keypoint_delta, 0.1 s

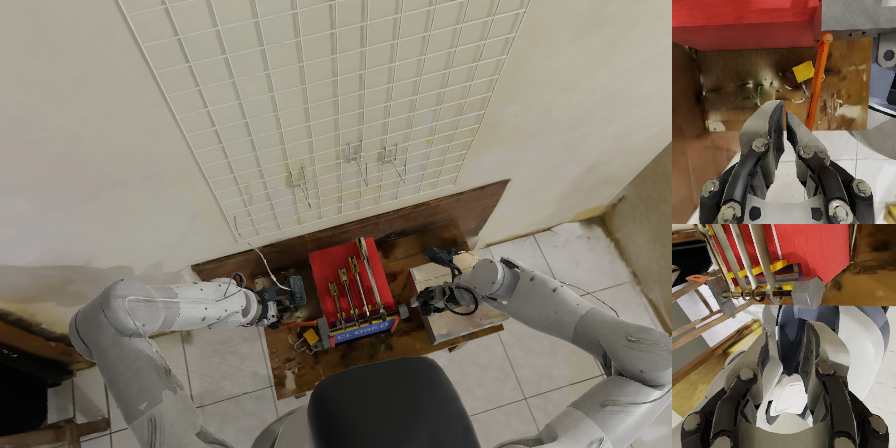R 195 1227 328, -59 80 2, 80 60 -5, 26. L -137 1279 318, 49 86 13, 26 0 -97, 0. Camera 1481, -1 91 41, 100 1 0

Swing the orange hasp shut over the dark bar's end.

R500500500503502500496497501 L499512485496503500496502500
